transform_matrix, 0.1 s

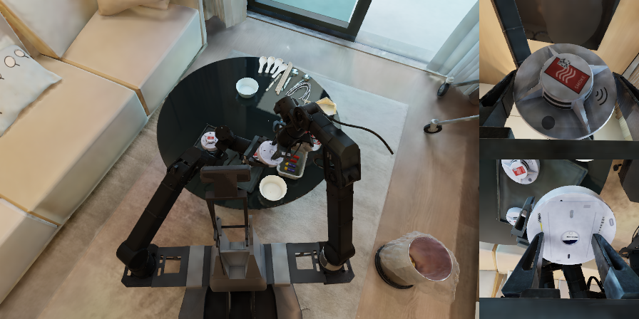R 327 -141 295, 6 32 -95, -100 8 -4, 51. L 327 -131 265, -46 -87 16, 87 -48 -12, 96. Camera -144 -14 1129, 47 -1 -88, -2 -100 0
right matrix: -0.064 -0.996 0.061 0.327 -0.945 0.080 0.317 -0.141 -0.320 -0.038 -0.947 0.295; gripper: 0.051
left matrix: -0.178 0.870 -0.459 0.327 -0.085 -0.478 -0.874 -0.131 -0.980 -0.117 0.159 0.265; gripper: 0.096

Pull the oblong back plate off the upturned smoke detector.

right matrix: -0.064 -0.996 0.061 0.327 -0.945 0.080 0.317 -0.142 -0.320 -0.038 -0.947 0.301; gripper: 0.010
left matrix: -0.180 0.870 -0.459 0.327 -0.084 -0.478 -0.874 -0.131 -0.980 -0.119 0.159 0.264; gripper: 0.054
